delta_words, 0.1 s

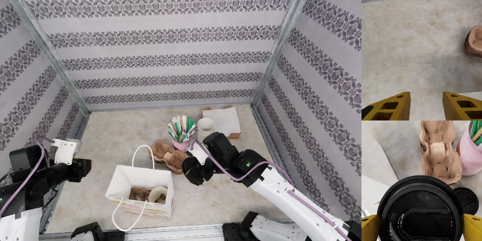R 44 604 270, -54 78 32, 58 7 81, 74. L -359 553 266, 9 71 69, 99 0 -12, 30. Camera 849, -1 77 63, 100 2 0

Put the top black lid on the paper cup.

R left 5 up 56 near 41 tipaway 1 cw 4 tipright 1 close 1 L right 0 open 1
